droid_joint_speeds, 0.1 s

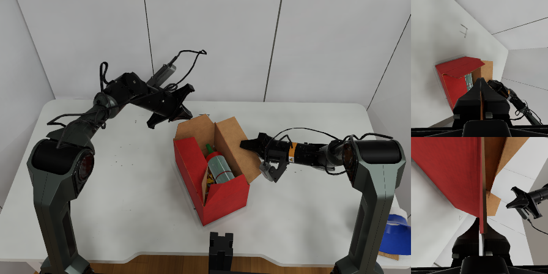R joints 2 117 -53 -76 -62 -78, 395 -94 137, 37 88 -28, -17 37 92, 3. L joints -14 110 -89 -40 50 -17, 437 73 222, 31 -60 -74, 23 -71 67, 0. Camera -235 9 980, 62 1 -79, 2 -100 0

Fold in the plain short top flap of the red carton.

[0.00, 0.00, 0.00, 0.00, 0.00, 0.00, 1.00, -0.01, 0.21, -0.34, 0.24, 0.12, -0.35, 1.00]
